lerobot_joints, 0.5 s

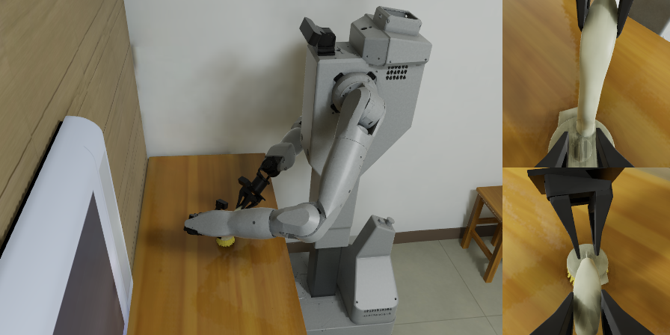R joints -2 -26 54 115 -32 -36 -27, 408 98 127, 66 48 -57, 59 -81 -1, 21. L joints 36 40 -59 -73 14 -24 90, 474 146 79, -55 -57 -61, -72 69 1, 22. Camera 536 1577 1343, -10 -82 -56, -99 12 0
{"right_j1.pos": -2.4, "right_j2.pos": -25.8, "right_j3.pos": 54.5, "right_j4.pos": 114.6, "right_j5.pos": -31.7, "right_j6.pos": -36.3, "right_j7.pos": -27.2, "right_grip.pos": 24, "left_j1.pos": 36.3, "left_j2.pos": 40.4, "left_j3.pos": -59.2, "left_j4.pos": -73.3, "left_j5.pos": 14.2, "left_j6.pos": -23.6, "left_j7.pos": 90.3, "left_grip.pos": 24}

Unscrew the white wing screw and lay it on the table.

{"right_j1.pos": -3.0, "right_j2.pos": -26.2, "right_j3.pos": 55.0, "right_j4.pos": 114.6, "right_j5.pos": -32.3, "right_j6.pos": -36.1, "right_j7.pos": -27.5, "right_grip.pos": 0, "left_j1.pos": 40.3, "left_j2.pos": 40.1, "left_j3.pos": -65.0, "left_j4.pos": -70.4, "left_j5.pos": 17.6, "left_j6.pos": -26.7, "left_j7.pos": 90.4, "left_grip.pos": 24}
